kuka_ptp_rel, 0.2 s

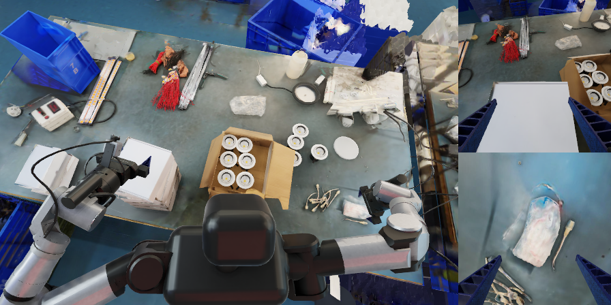R joints -35 -102 73 -73 -115 45 -32, 212 -660 97, 2 -21 -98, -99 -14 1, 102. L joints 66 78 102 -141 107 51 74, 342 313 454, 79 -22 -57, -30 -95 -5, 103. Camera 24 6 1213, 39 -2 -92, -1 -100 2

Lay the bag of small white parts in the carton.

R: PTP_REL {A1 0.09, A2 0.05, A3 -0.13, A4 0.03, A5 0.04, A6 0.05, A7 0.06}
R: GRIP(103.4)
